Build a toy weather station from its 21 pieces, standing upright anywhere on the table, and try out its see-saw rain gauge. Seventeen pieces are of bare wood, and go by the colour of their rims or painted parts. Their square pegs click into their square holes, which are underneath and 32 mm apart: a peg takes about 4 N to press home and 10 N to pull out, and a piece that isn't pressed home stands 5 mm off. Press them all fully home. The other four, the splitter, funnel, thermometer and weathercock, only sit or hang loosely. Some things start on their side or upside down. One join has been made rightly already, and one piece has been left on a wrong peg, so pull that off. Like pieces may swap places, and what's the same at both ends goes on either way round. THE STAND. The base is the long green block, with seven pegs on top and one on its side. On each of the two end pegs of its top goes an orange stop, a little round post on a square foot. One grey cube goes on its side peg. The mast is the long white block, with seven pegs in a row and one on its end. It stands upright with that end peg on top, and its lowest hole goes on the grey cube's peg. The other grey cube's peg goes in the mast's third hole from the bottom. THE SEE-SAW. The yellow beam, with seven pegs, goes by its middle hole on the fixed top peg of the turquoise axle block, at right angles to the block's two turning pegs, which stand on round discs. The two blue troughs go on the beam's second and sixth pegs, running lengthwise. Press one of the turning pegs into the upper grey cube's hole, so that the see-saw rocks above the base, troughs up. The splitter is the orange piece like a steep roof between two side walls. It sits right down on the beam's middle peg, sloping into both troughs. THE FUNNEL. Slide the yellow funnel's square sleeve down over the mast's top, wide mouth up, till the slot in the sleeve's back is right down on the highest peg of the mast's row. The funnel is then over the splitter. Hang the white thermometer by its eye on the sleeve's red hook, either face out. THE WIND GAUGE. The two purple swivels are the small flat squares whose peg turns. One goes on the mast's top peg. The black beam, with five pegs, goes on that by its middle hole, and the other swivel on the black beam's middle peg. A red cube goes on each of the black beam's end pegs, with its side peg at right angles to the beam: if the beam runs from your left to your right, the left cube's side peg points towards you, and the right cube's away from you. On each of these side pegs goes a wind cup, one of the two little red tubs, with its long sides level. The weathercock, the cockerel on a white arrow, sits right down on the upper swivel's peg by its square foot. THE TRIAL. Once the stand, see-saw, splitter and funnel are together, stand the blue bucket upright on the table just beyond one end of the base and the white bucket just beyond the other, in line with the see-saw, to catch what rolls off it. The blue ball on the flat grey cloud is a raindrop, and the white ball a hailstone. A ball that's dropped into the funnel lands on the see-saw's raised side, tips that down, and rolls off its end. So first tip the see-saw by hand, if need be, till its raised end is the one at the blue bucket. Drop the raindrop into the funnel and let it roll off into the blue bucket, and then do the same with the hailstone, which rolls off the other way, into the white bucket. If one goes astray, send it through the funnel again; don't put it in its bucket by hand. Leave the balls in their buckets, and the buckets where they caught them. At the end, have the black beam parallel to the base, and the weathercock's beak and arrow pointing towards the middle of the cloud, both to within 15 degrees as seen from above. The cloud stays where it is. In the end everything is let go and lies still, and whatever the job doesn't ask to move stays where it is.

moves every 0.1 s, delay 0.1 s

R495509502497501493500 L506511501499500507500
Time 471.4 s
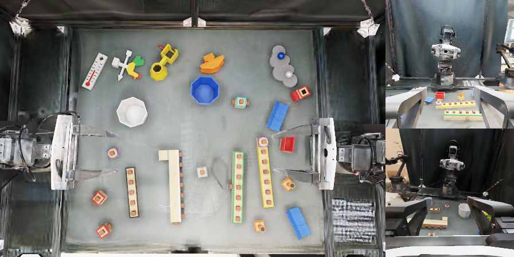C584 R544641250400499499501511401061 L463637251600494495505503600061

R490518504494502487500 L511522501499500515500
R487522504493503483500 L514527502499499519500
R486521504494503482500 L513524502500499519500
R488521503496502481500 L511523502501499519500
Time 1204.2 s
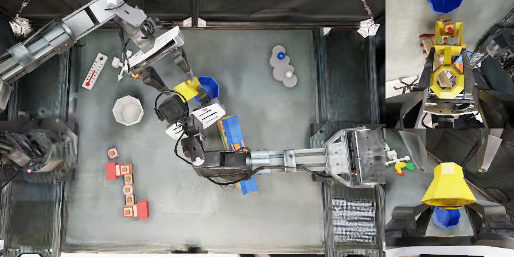C584 R501671293490554584417542463044 L495655290556563446417541461058

R499497499 L485484516501499500500
R499498500 L486488517
L488490516499499500500
L494494510
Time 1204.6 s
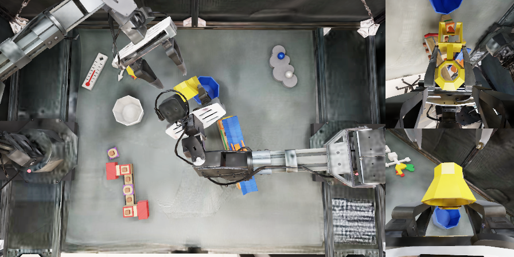C584 R501670293489554584417542463044 L491651294556563446417542462058

L497497506
L499499504
L500499503
L500499503
L500500504
L500500504
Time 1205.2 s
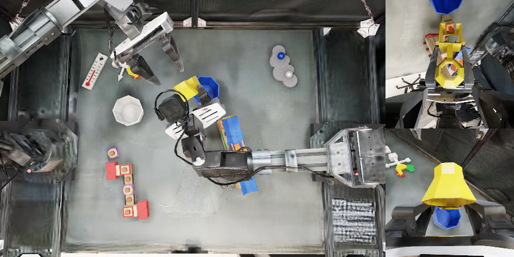C584 R501670293489554584417541463044 L489650295556563446417542462058

L500501503
hold
L500502501
L500502501
hold
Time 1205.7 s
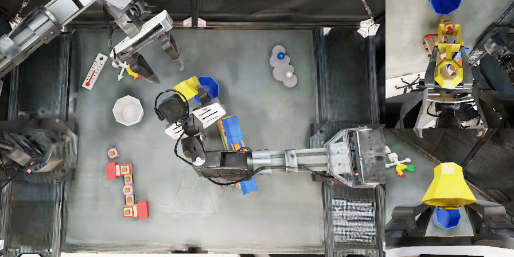C584 R501670293489554584417541463044 L489649295557562446418542462058

hold
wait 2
R500491498497501504490 L494503495501502501500
R499481496495502508490 L487505491503503501500
R501477492491504510490 L477505485508507500500
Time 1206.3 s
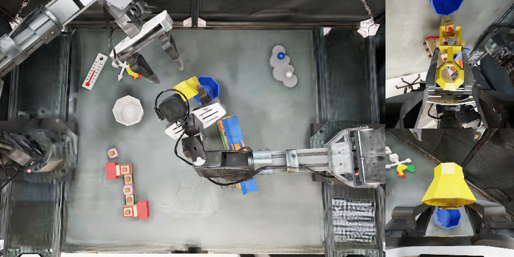C584 R501668292488555583416539462044 L489650295556563446417541462058

R504479490489506511490 L470501481512510499500
R508483487484508512490 L463498477517513498500
R510486484481510514490 L459498474521516497500
R512486482478513515490 L457500469524519496500
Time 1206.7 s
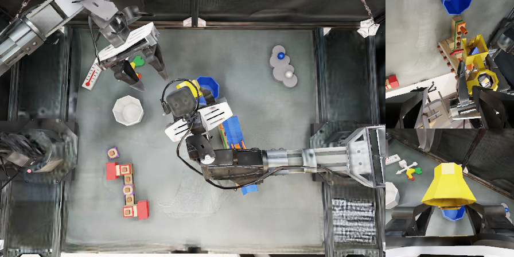C584 R502661288485565575409521464044 L478651290551570450415548480058

R512487481476515516490 L456502466525521496500
R511485479475516517490 L458505466525523496500
R510484479476516518490 L460506467525523495500
R510484479476516518490 L464507469525523495500
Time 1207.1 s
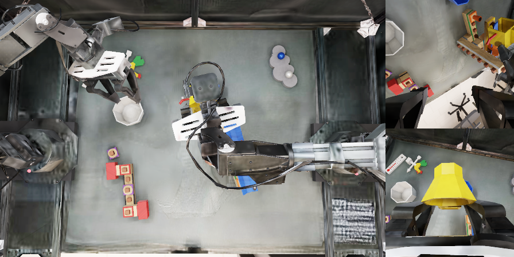C584 R506655281482580557402492479044 L464650280545580460418555518058

R509485479475516517490 L467507470525523495500
R509487479475517517490 L471507472524523495500
R509490479475517516490 L475507474524523494500
R509494478475517515490 L478508475524524494500
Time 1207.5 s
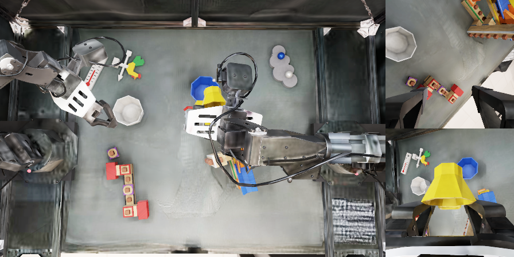C584 R509648273471589536406467506044 L452650270543586474433550555058

R509498478475517513490 L481507476524524493500
R509500478474517512490 L485508478523524493500
R509502478474517512490 L488508479523524493500
R509504478474517512490 L491508481523523493500
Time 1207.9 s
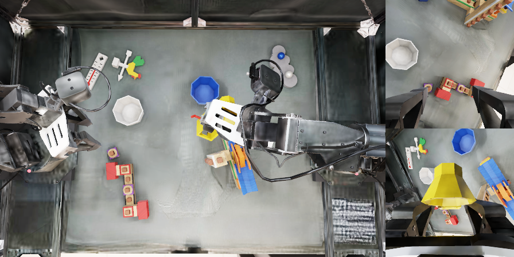C584 R513643266459590516419456538044 L446650261547587486458536584058

R508505478473517511490 L494508483522522494500
R508507479473518510490 L498508486520520494500
R507508479473518510490 L501507489518517495500
R507510478472518509490 L504508491515514496500
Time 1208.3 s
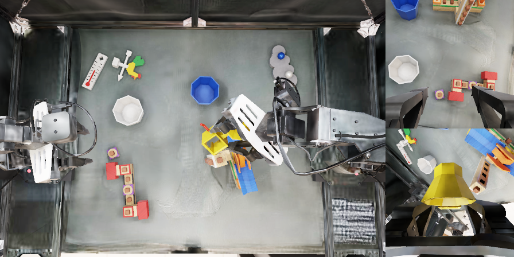C584 R516641258446584499438461568044 L444650255553584495485516598058

R507512479472517509490 L505508493512512496500
R506514481474516508490 L506507496510509497500
R505515482475515506490 L506507498508507499500
R504517484477513505490 L505507498505504500500
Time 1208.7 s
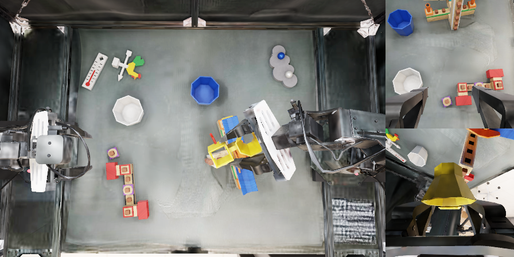C584 R519640251433573486459479589044 L445650252558581498498504600058

R503520486479511503490 L503507500503502501500
R501527491484509502490 L502508500502501502500
R501534495488507500490 L502507501
R500533499493504498490 L502507501
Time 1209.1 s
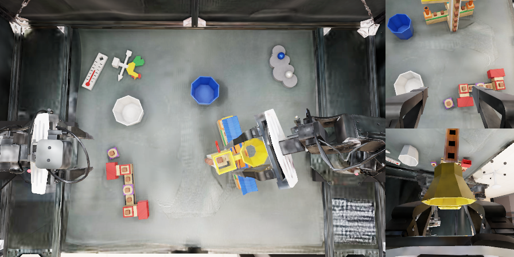C584 R521643247425564481472496596044 L445650252559581498501501600058

R499530500496501497490 L502506500
R498523501497500497490 L501504500
R498519501497501497490 L501502500
R498518501498501496490
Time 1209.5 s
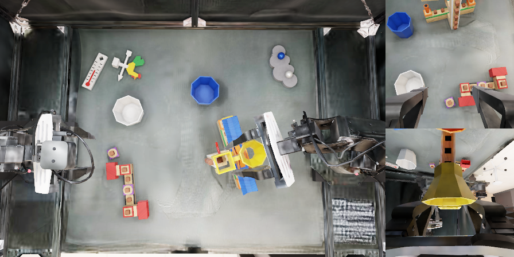C584 R522648247424562480473499596044 L445651252558582499501500600058

R498517501499501496490
R498516500498501496490
R499516499498500496490
R499512499499500497490
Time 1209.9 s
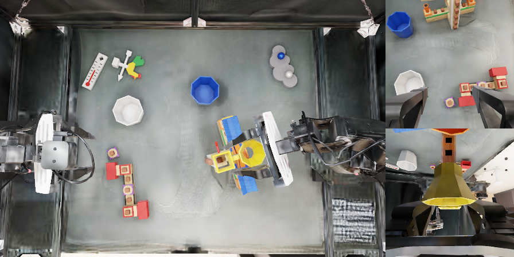C584 R521649247425563480474500596044 L445651252558582499501500600058

R499507500
R499504501
hold
hold
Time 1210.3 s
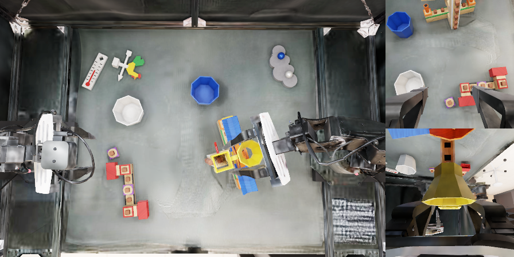C584 R521652247426564479474501597044 L445651252558582499501500600058

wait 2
R501500502
R502500503
R502502503
R502503502
R501503501
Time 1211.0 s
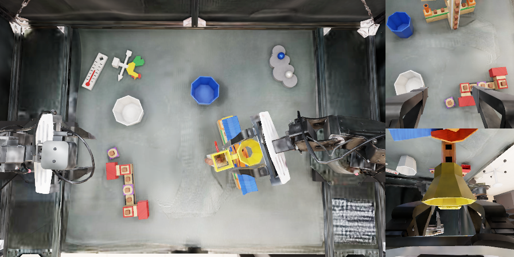C584 R521653247426564479474501597044 L446651252558582499501500600058

R500502501
R500502501
R500502500
R500503500
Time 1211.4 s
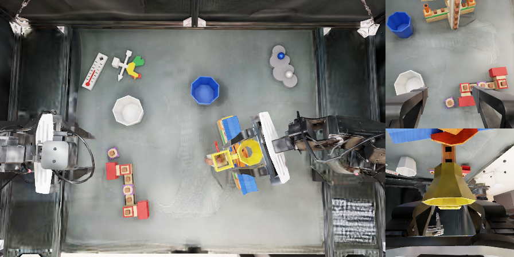C584 R522654248426564479474501596044 L446651252558582499501500600058

R500503500
R500503501
R501504500
R501504501
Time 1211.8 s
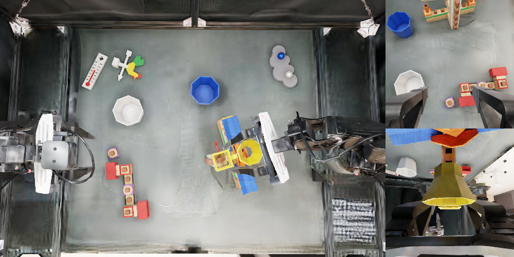C584 R522655248426564479474501597044 L446651252558582499501500600058

R502505501
R502504501
R501502501
hold
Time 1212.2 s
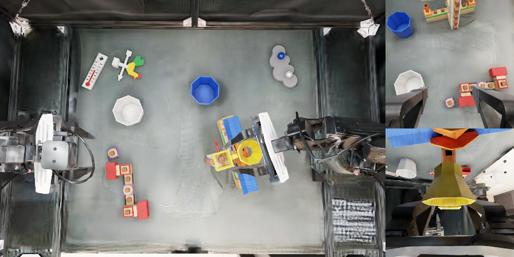C584 R522656248426564479474501597044 L446651252558582499501500600058

hold
R500507500500500499490
R499513501
R499515500
R499515500
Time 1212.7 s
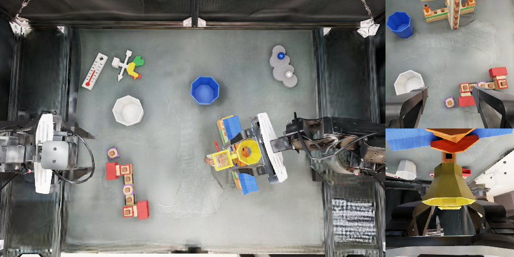C584 R522659248427565479474501596044 L446651252558582499501500600058

R500514500
R500513500
R500509500
R500508500
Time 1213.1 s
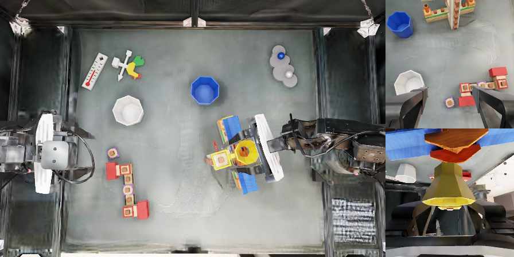C584 R522664248427565479474501596044 L446651252558582499501500600058

R501509500
R501507499
R501506500
R500506500
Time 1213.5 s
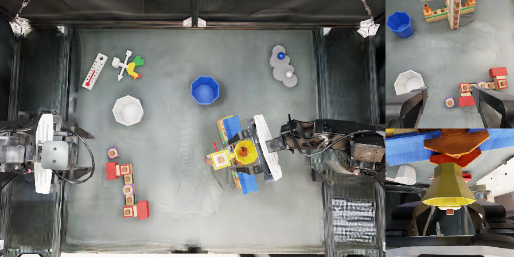C584 R522666248426564480474501597044 L446651252558582499501500600058

R501503499
R501499500500500500490
R502499499
R502500499
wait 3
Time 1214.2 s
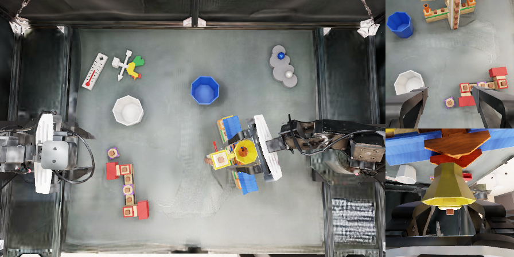C584 R522666248426564480474500597044 L446651252558582499501500600058

hold
hold
R500501499499500500518
R500500499499500500518
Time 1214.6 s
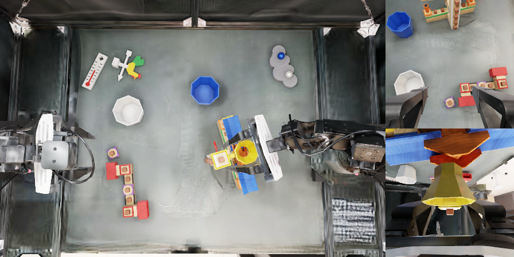C584 R522666248426564480474501597046 L446651252558582499501500600058

R500501500500500500514
hold
hold
hold
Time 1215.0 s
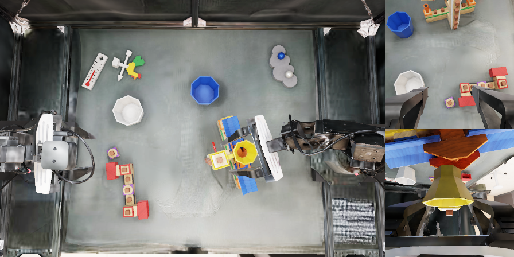C584 R522666248426564479474501597060 L446651252558582499501500600058

hold
R504496502
R509492503
R513482505500500501500
R514475507500500502500
R510477508502499502466
